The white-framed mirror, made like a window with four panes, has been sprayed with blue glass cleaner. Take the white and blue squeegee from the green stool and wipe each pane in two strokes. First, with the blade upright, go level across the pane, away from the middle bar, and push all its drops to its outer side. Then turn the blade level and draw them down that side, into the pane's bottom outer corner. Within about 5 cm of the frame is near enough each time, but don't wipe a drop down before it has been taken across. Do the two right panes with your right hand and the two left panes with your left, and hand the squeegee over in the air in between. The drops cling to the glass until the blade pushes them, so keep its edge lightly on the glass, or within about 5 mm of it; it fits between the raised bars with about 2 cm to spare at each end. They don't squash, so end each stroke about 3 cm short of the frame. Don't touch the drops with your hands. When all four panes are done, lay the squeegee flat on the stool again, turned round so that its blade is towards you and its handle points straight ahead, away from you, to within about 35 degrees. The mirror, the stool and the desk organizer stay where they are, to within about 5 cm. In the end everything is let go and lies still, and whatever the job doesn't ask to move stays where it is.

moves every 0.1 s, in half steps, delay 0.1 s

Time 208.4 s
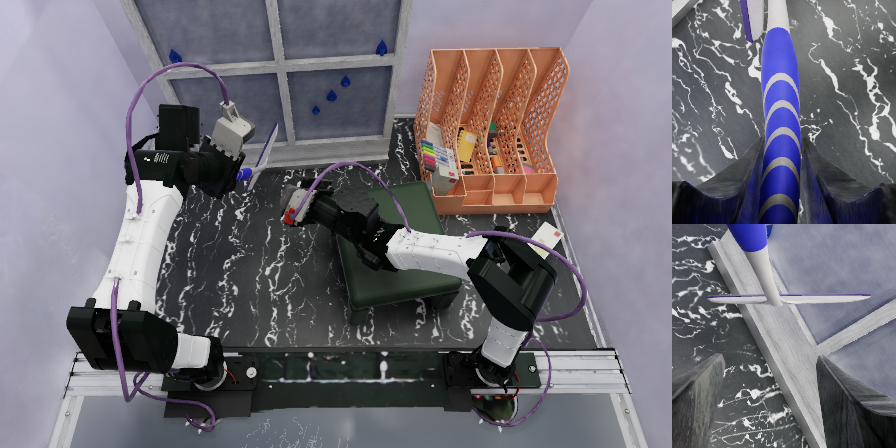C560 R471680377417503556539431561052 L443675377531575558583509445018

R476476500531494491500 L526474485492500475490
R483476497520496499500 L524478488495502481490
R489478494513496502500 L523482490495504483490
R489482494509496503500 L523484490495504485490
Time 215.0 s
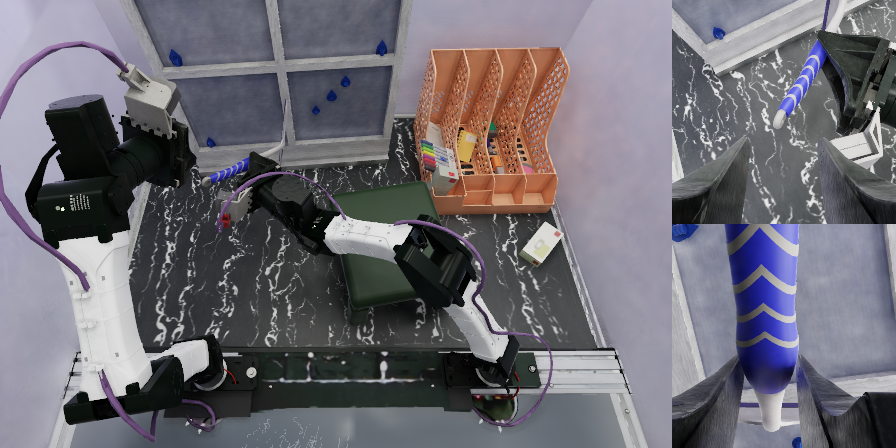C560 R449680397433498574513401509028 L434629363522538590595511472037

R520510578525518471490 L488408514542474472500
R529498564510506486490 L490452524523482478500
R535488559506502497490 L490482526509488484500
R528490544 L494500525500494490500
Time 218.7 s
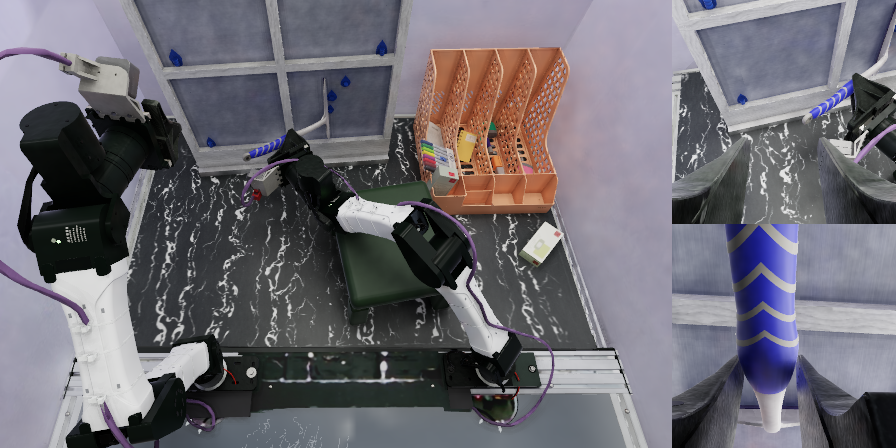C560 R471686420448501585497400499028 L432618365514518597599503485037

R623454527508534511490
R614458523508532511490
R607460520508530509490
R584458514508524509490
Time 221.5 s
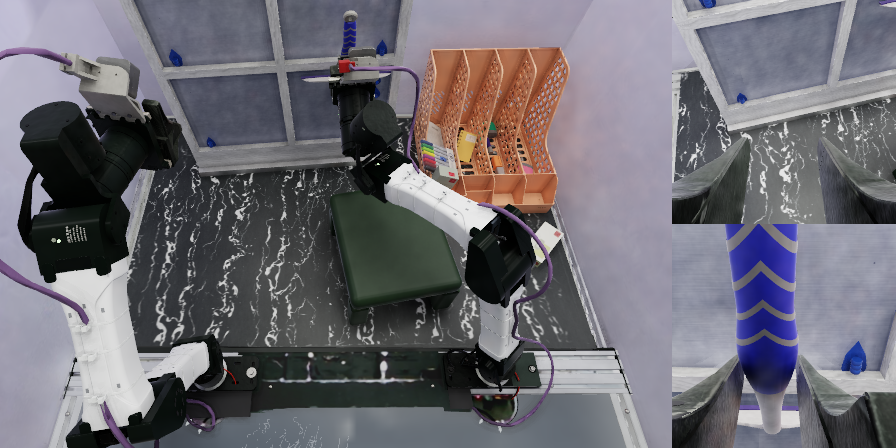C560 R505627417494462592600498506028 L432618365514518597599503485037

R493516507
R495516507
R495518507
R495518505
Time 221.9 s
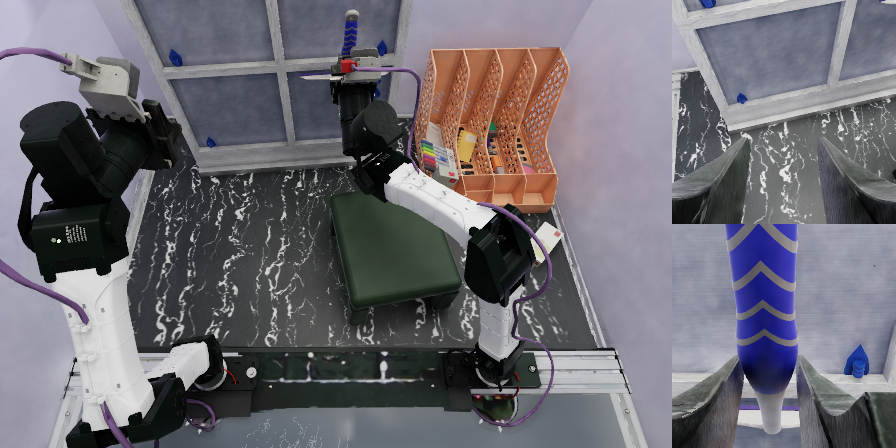C560 R504627418494461592600501507028 L432618365514518597599503485037

R496516503
R496512503
R498508502
hold
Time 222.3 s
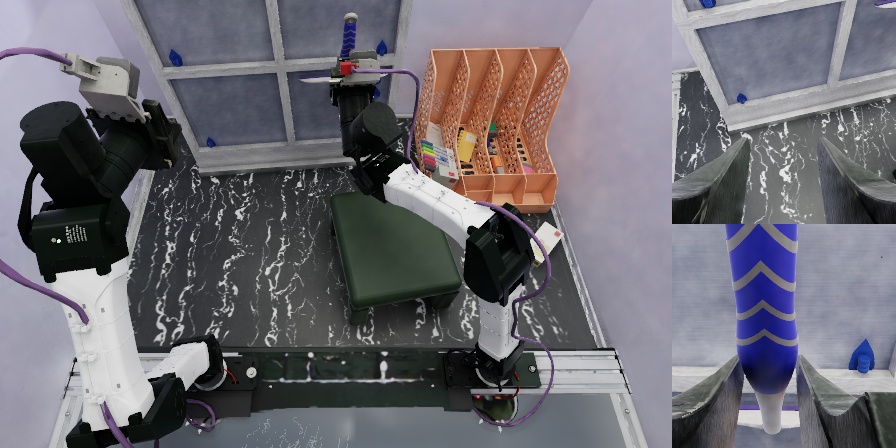C560 R504629418493461592600500508028 L432618365514518597599503485037

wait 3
R501504506504500499490
R500510510510500500490
R501516518513500502490
R500520524512500500490
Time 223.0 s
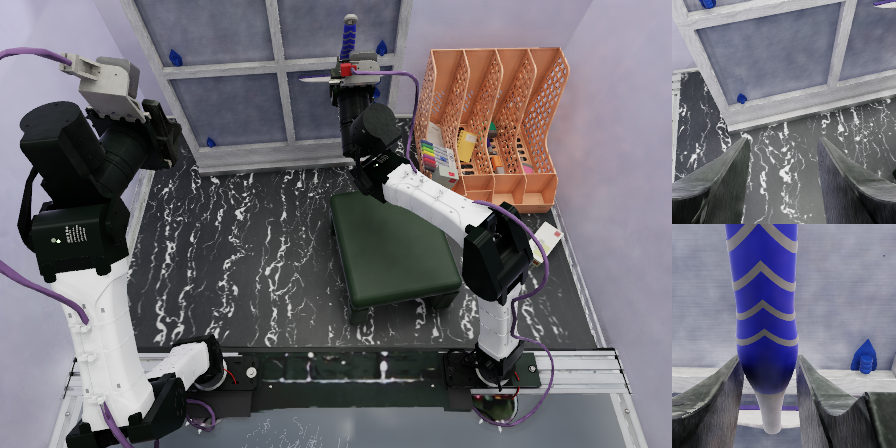C560 R504631419493459591600501508028 L432618365514518597599503485037

R501512520508500501490
R502500514506500501490
R503504508502500502490
R501516506498500500490
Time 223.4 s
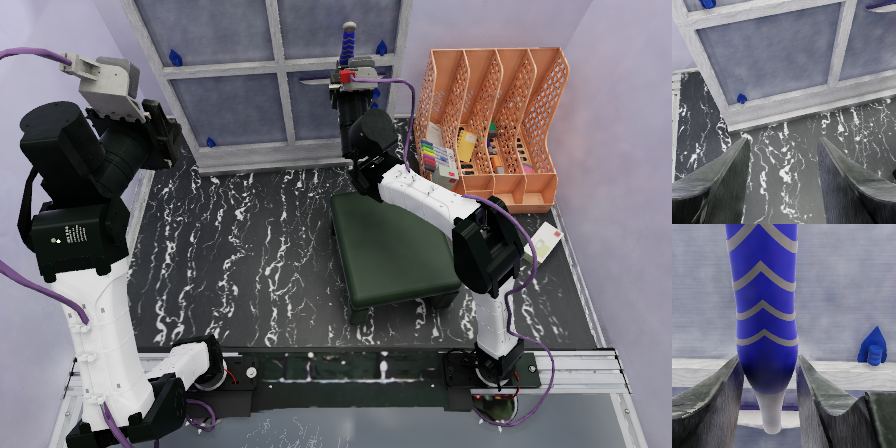C560 R504635423493459591600500508028 L432618365514518597599503485037

R502540512494502501490
R503564520488502502490
R502582522486502502490
R504590522484502503490
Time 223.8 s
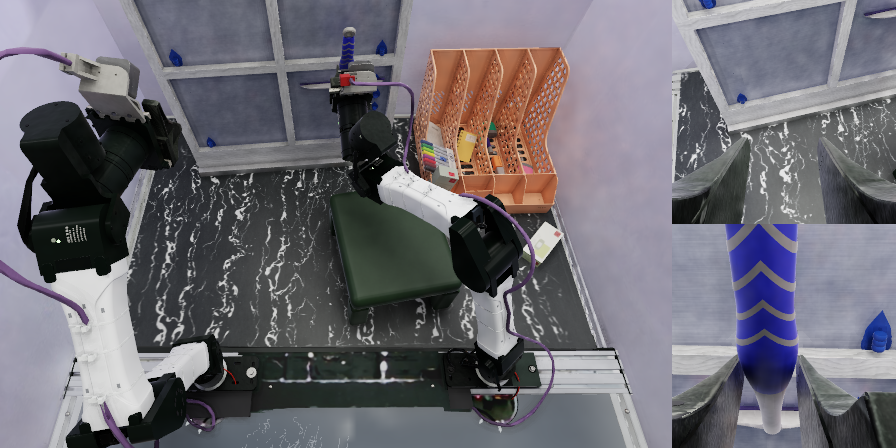C560 R503640424492461592600500508028 L432618365514518597599503485037

R505588517484504503490
R505586517484504503490
R507582517485504505490
R507584517485504505490
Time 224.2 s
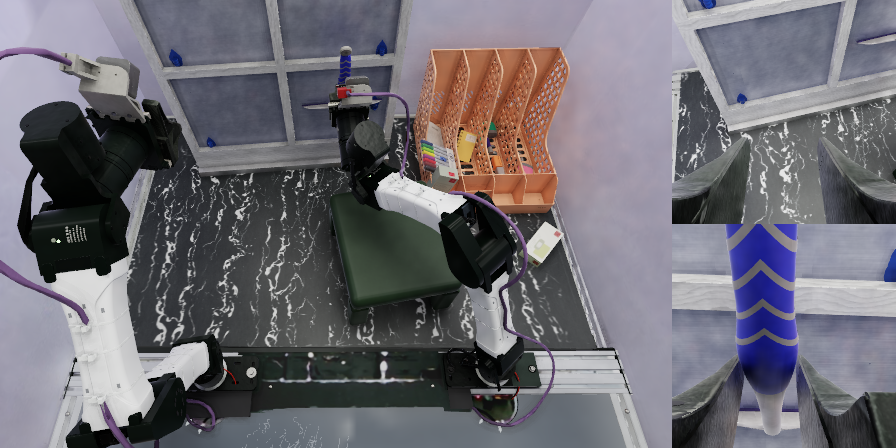C560 R503656427491470595600499509028 L432618365514518597599503485037

R509586517483504505490
R509590517482504503490
R509584515484506501490
R507580515484506501490
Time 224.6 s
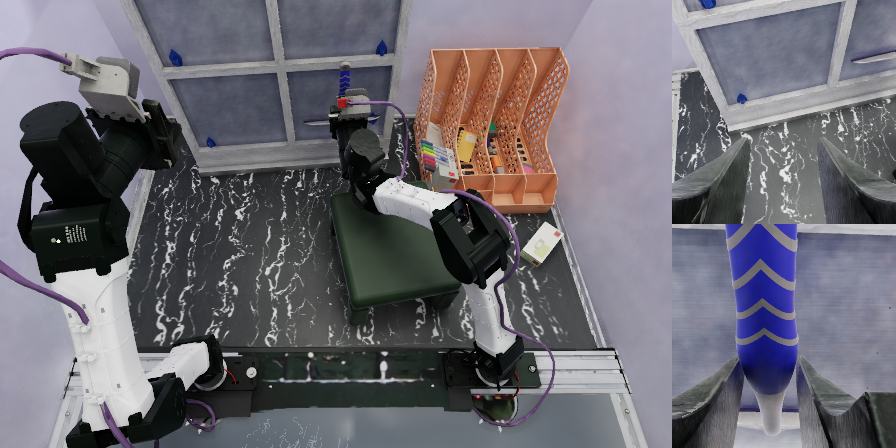C560 R503668429491477597600499509028 L432618365514518597599503485037

R508562511488506500490
R508546509490506500490
R509526505494506499490
R509514503496506501490
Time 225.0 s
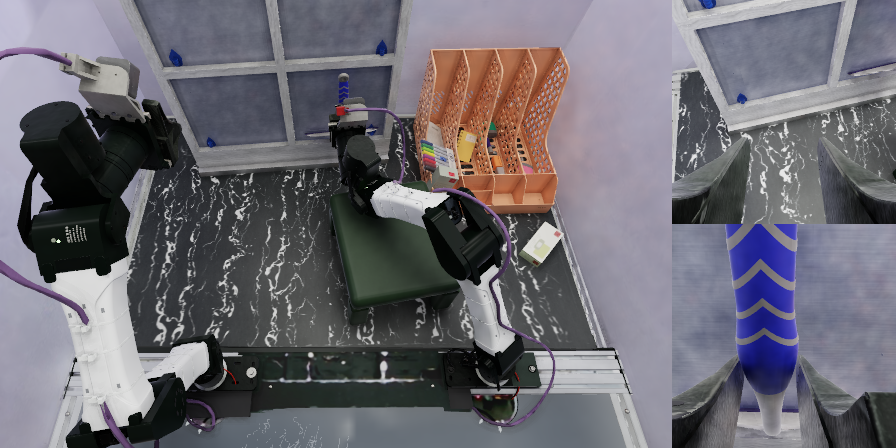C560 R502677431491483598600499509028 L432618365514518597599503485037

R509502472496504501490
R508496440
R508492428481502493490
R506480428465502488490
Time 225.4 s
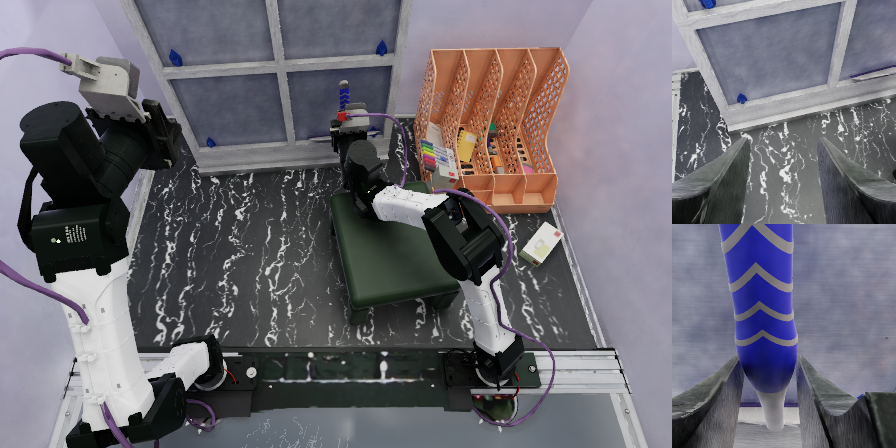C560 R504680427490485598600497510028 L432618365514518597599503485037

R506470440455500486490
R513460449453496488490
R524450451452498492490
R528440448454498494490
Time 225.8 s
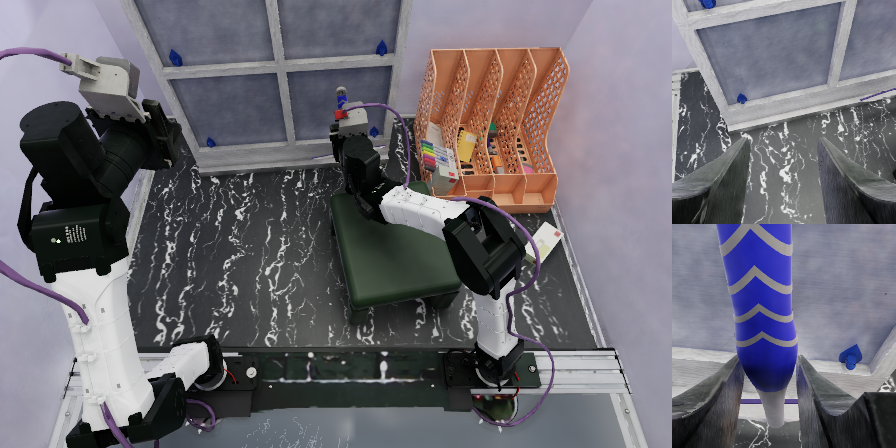C560 R504681420488506599599492512028 L432618365514518597599503485037

R533432433455498496490
R541428420455498498490
R551424406453498498490
R557422395453500500490
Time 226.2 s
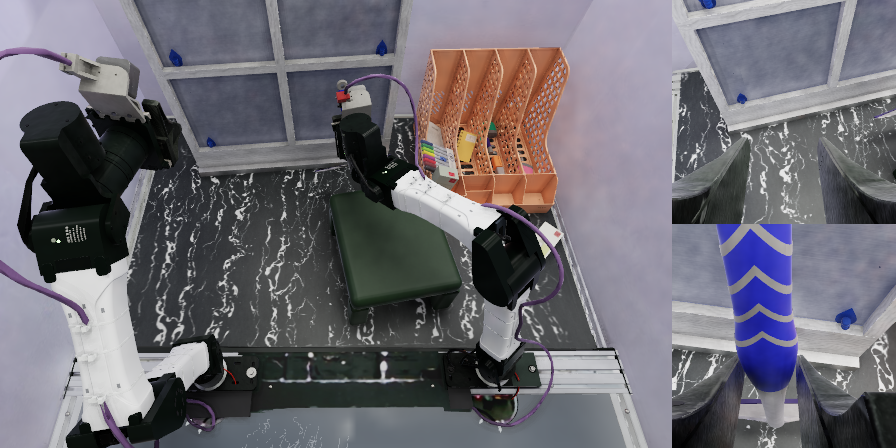C560 R507674411485530594598493518028 L432618365514518597599503485037

R563432383449500499490
R569446372447502497490
R574470363440504496490
R578490354434506493490
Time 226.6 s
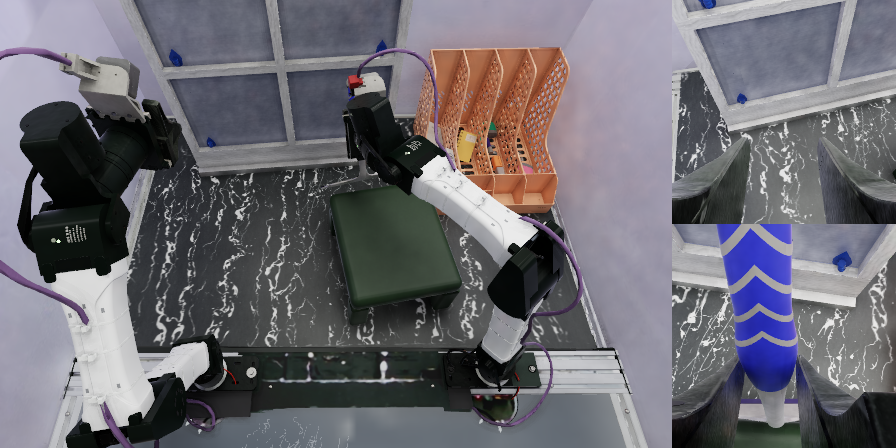C560 R512666398483551584598498521028 L432618365514518597599503485037

R585506345427510490490
R589514336423512489490
R596522327418518486490
R599530320414522485490
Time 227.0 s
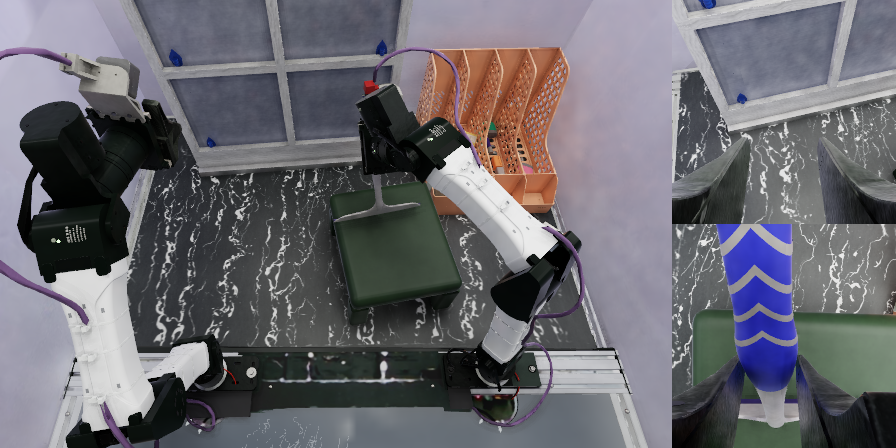C560 R519667381486574566598502519028 L432618365514518597599503485037

R587526347426524484490
R572524376441522486490
R551518420461516488490
R534514453480510489490
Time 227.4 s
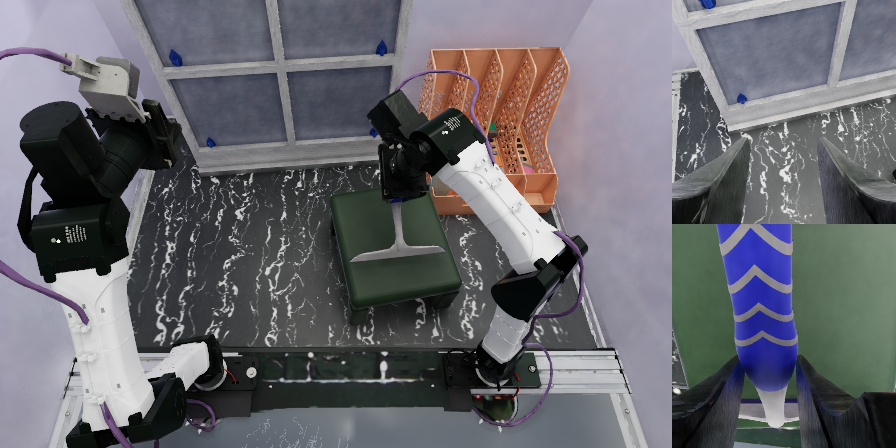C560 R528671363494592540600503509028 L432618365514518597599503485037

R526508473490506492490
R523506480494504491490
R522500484497502492490
R522494484499502494490
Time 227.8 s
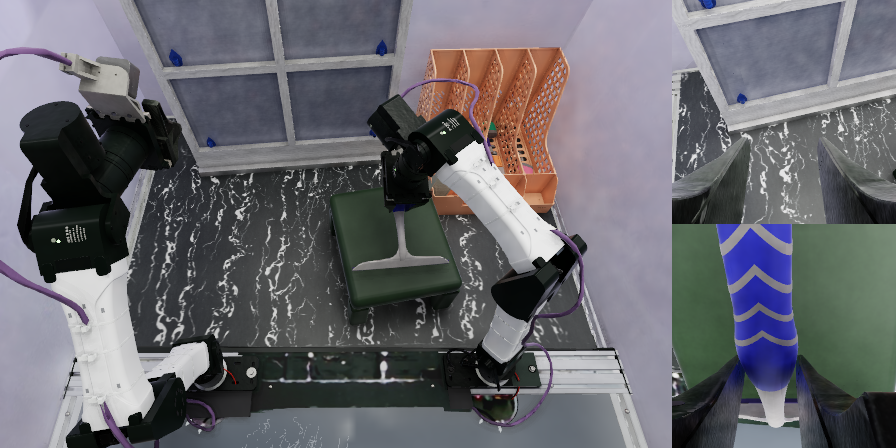C560 R529673360496594534600502507028 L432618365514518597599503485037

R522494484499502494490
R520492486499502494490
R520490486
R518488489
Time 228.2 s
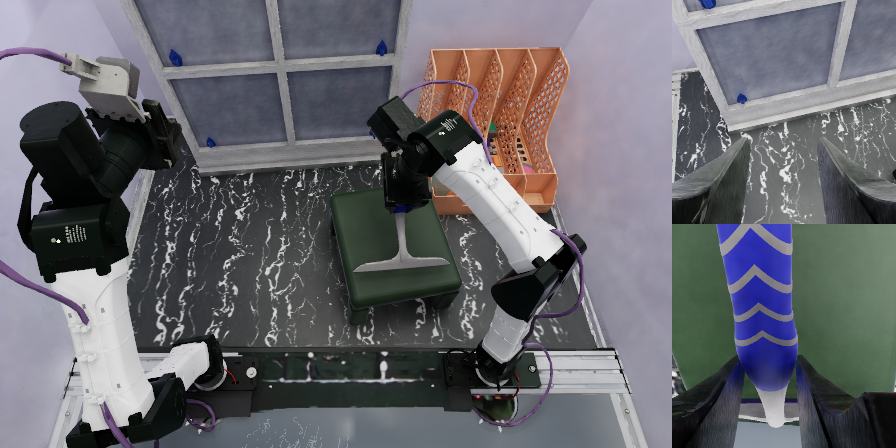C560 R530674360497594533600501507028 L432618365514518597599503485037

R515488491
R511490496
R506494501
R503498504
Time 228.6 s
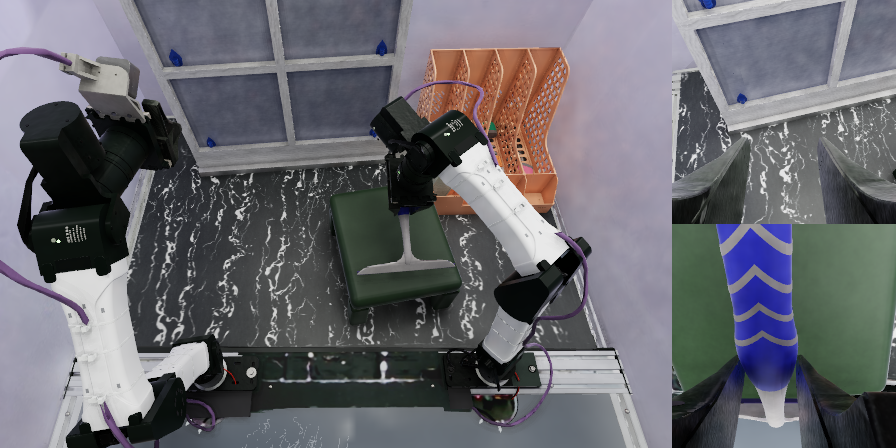C560 R532672358498594533600500506028 L432618365514518597599503485037

R499500504
R499500504
R497500505
R496500503
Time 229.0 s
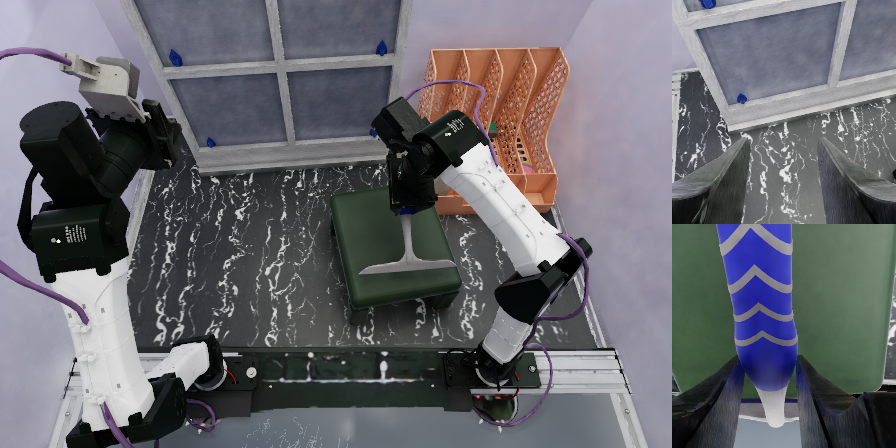C560 R532672358499594534600499506028 L432618365514518597599503485037

R496500503
R496500503
R496500503
R496500503
R496500503
hold
R498502502
hold
R498504502
R494520503492498499490
R489536504486496498490
R487558504474496501490
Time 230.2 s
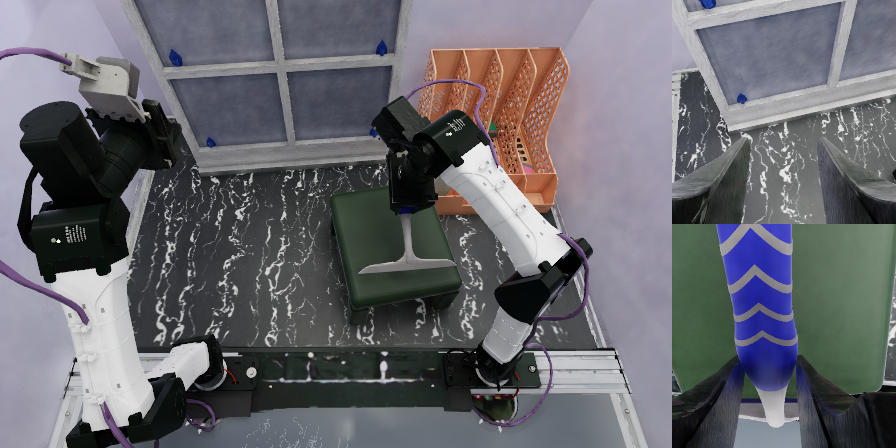C560 R532672358499594534600500505028 L432618365514518597599503485037

R482580501464496500490
R484594499458496501490
R487600494455496500490
R488590492459494499490
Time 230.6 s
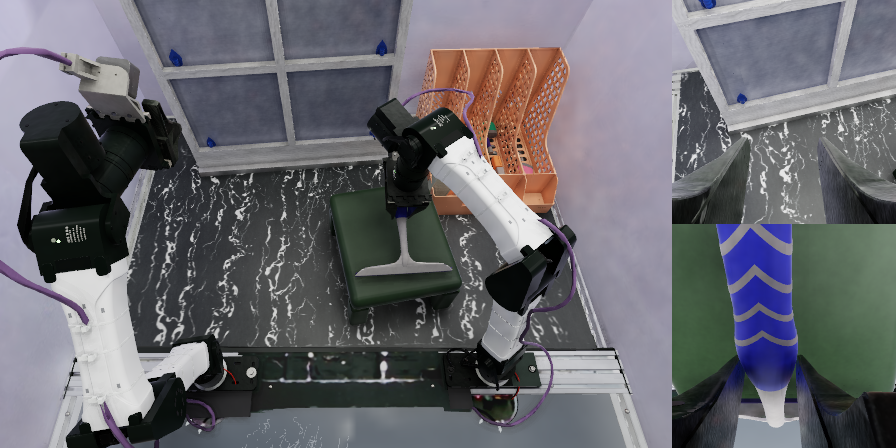C560 R531683360500598519600499503028 L432618365514518597599503485037

R492580489462494501490
R494566489467494500490
R497558484469496499490
R500546478473496499490
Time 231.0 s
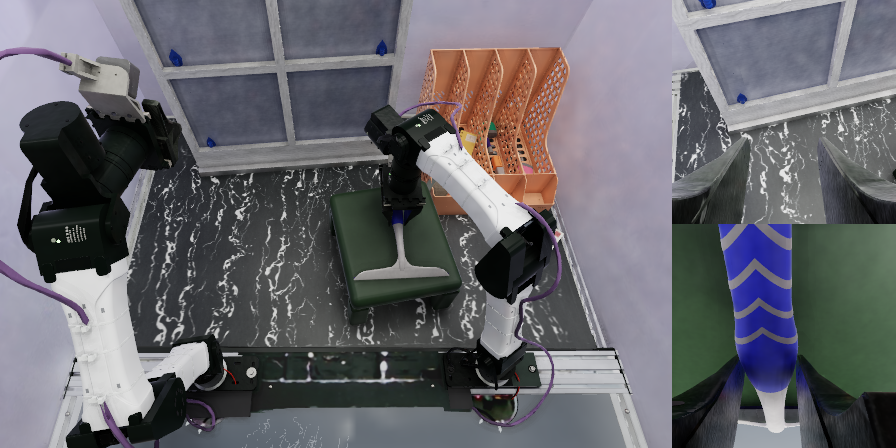C560 R531690361500600508600499502028 L432618365514518597599503485037

R503534473477498498490
R503524473481496497490
R504518477486496498490
R502518479486496498490
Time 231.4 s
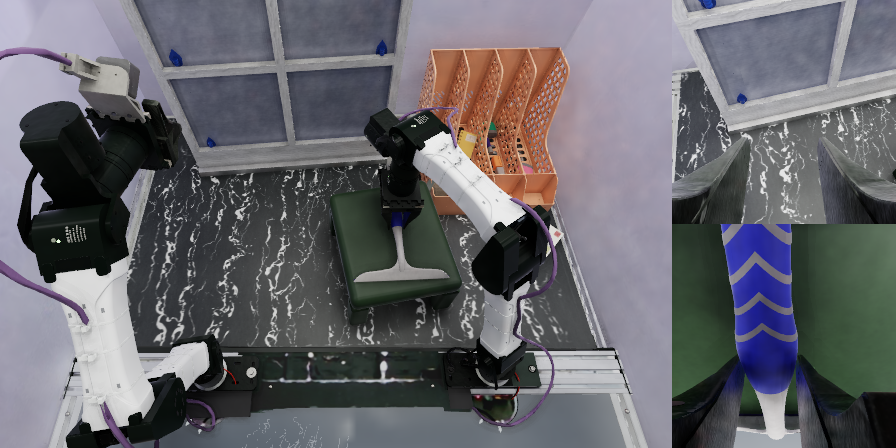C560 R531693361501600504600499502028 L432618365514518597599503485037

R501518480487496498490
R501516480487496498490
R501516482487496498490
R501514484488496500490
R502512487490496500490
R502508489494498499490
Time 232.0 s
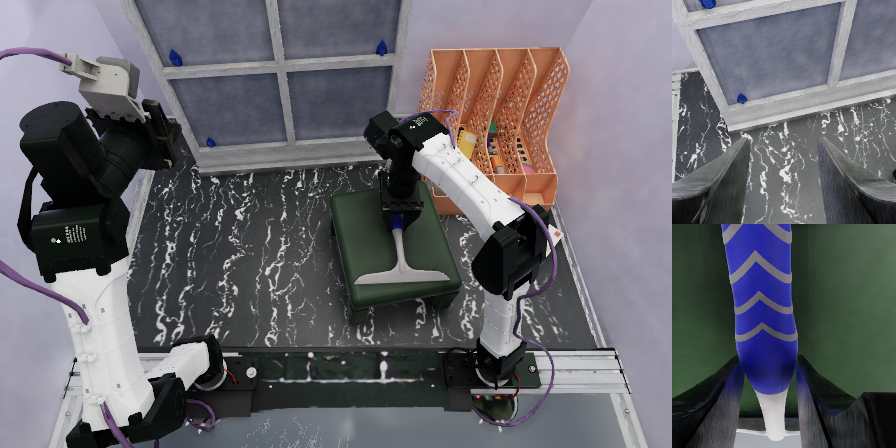C560 R531694359501600501600499502028 L432618365514518597599503485037

R503504493
R503502495
R503502495
R503502495
R503502495
R503502495498500498529
R503500495498500498529
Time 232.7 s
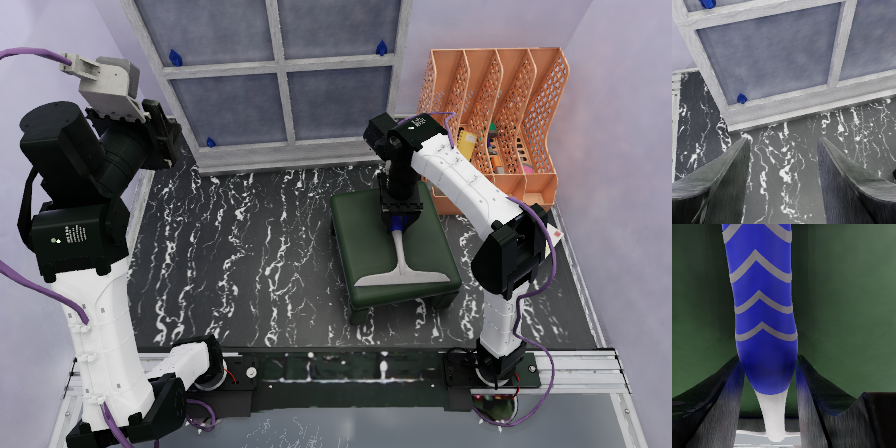C560 R531695359500600500600500503028 L432618365514518597599503485037

R503500495498500498527
R500494502
R497478507514500508500
R495464507525500516500
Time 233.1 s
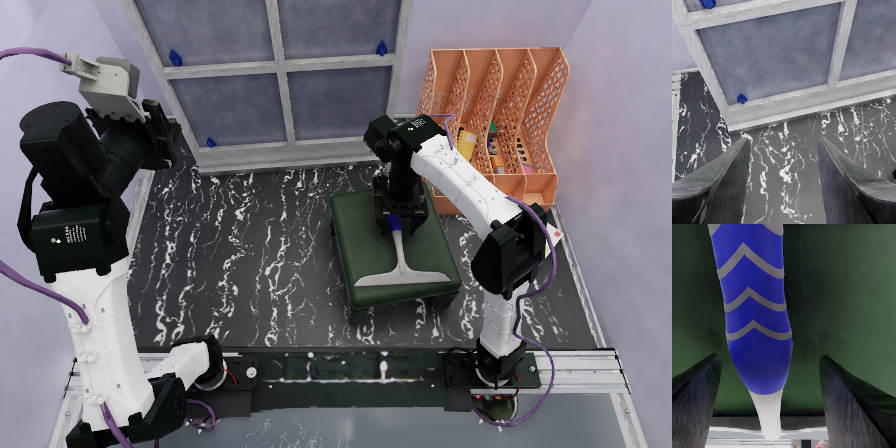C560 R532695358502600497600498503055 L432618365514518597599503485037

R489420518548500532500
R479372532573498548500
R468350550585498554500
R462356559582500553500
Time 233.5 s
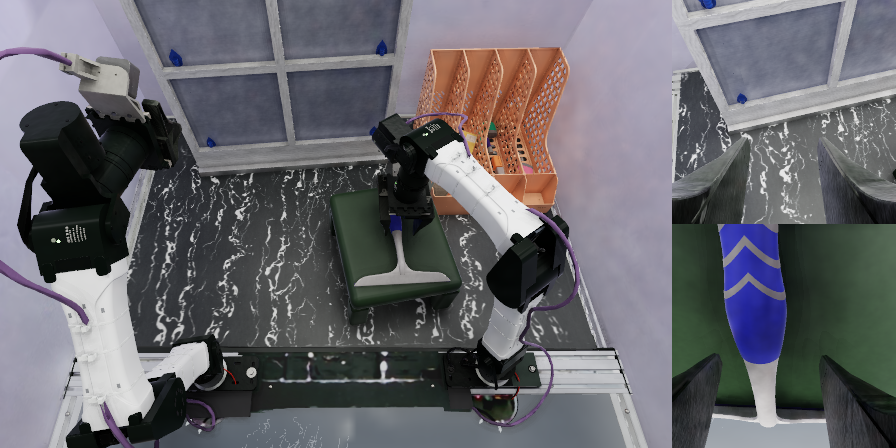C560 R532685357489598517599511505055 L432618365514518597599503485037

R463398557562500540500
R465436553546500529500
R473460543532500519500
R480462534525500516500
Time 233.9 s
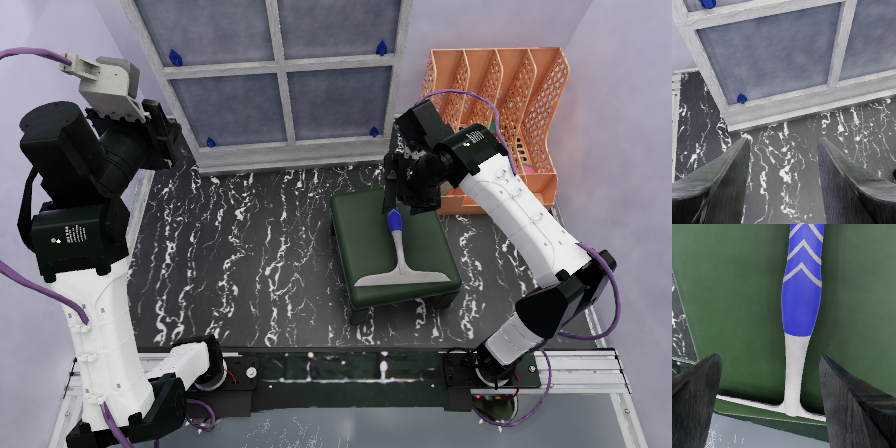C560 R529677361476591535597522508055 L432618365514518597599503485037

R484458527523502514500
R488458522520500513500
R487460520520500513500
R489460520520500513500
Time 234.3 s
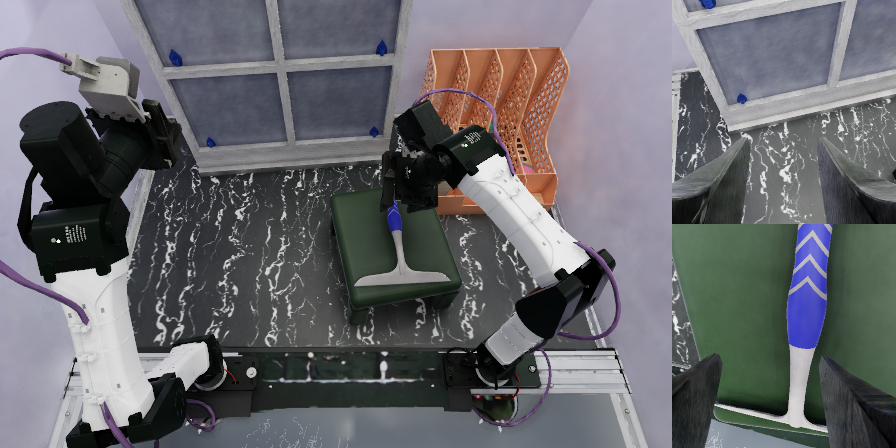C560 R528676362475590536597523508055 L432618365514518597599503485037

R489462518518500511500
R492470514514500508500
R495484509507500505500
R497494507
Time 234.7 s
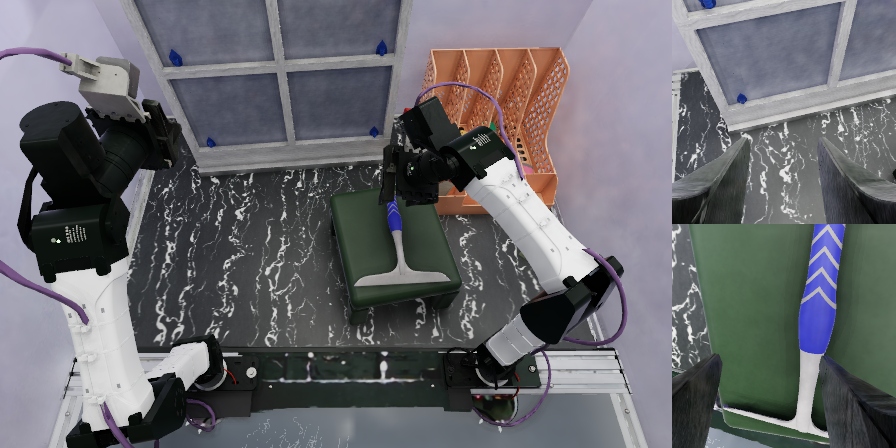C560 R527672364471586543596527510055 L432618365514518597599503485037

R499496504
R500496502
hold
hold
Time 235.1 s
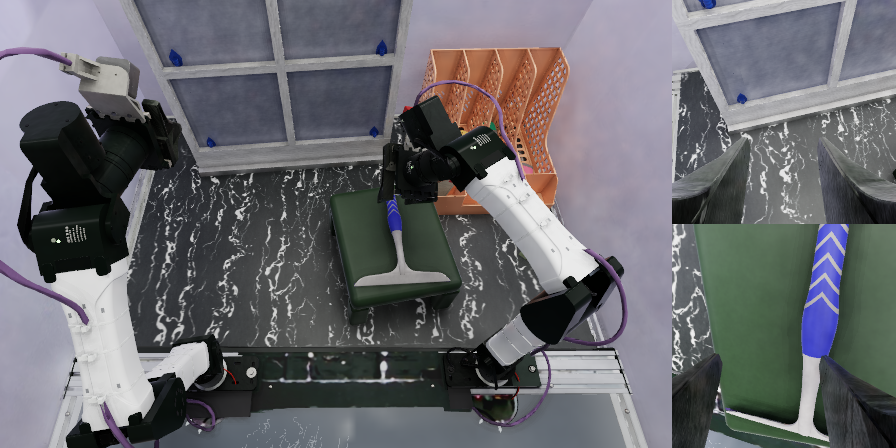C560 R527672364470585544595528511055 L432618365514518597599503485037

hold
R502504500
R502504500
R500504498
R500504498
R500504498
R500504498
R500506498
R500506498
R500506498
R500506498
R500506498
R500506500
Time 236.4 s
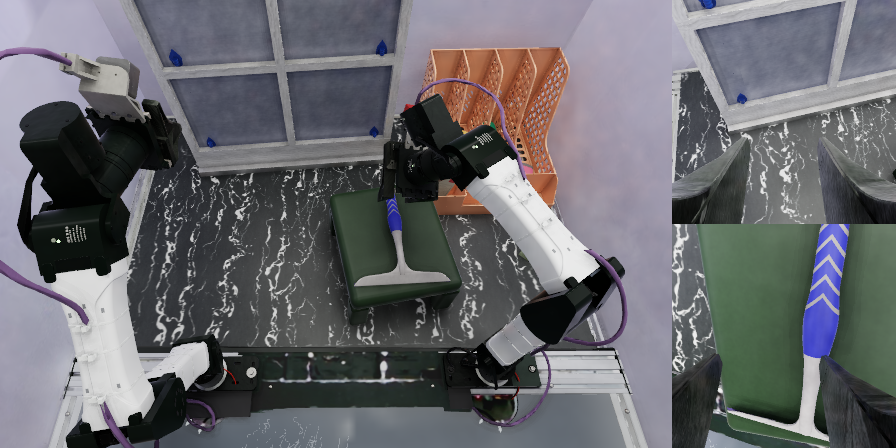C560 R527671365470585544595528511055 L432618365514518597599503485037

R500504500
R500504500
R500504500
hold
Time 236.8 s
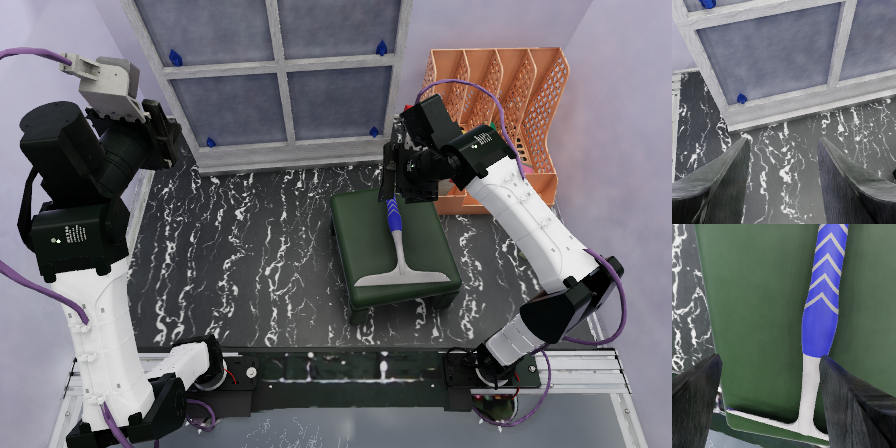C560 R527671365470585543595528511055 L432618365514518597599503485037

done
